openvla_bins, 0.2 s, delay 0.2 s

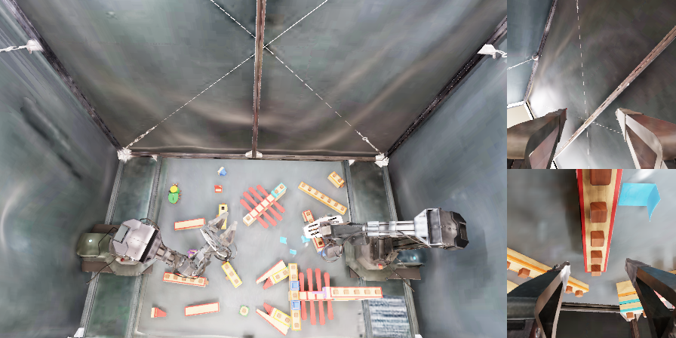R 242 216 1202, -14 7 99, -96 25 -15, 55. L -82 179 1066, 63 -78 5, -56 -41 72, 54. Camera 1235, 2 -43 -90

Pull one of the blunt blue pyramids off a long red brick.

128 133 138 128 127 128 205 128 128 128 128 128 128 206
